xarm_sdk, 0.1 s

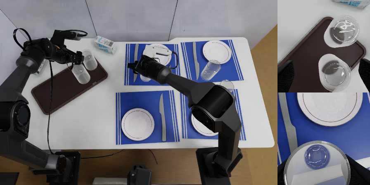R 400 -48 112, 42 -7 -90, -21 -98 -3, 63. L 434 284 166, 39 -11 -91, -19 -98 3, 86. Camera -1 1 863, 36 -1 -93, -2 -100 0
right.set_servo_cartesian([399.5, -48.0, 112.4, -178.2, -25.2, -13.1])
right.set_gripper_position(540)
left.set_servo_cartesian([433.6, 284.1, 165.6, 177.9, -23.8, -10.1])
left.set_gripper_position(729)

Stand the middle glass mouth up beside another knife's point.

right.set_servo_cartesian([407.2, -45.3, 123.0, -177.1, -27.1, -13.5])
right.set_gripper_position(188)
left.set_servo_cartesian([435.8, 289.7, 157.6, 179.6, -24.0, -11.2])
left.set_gripper_position(716)
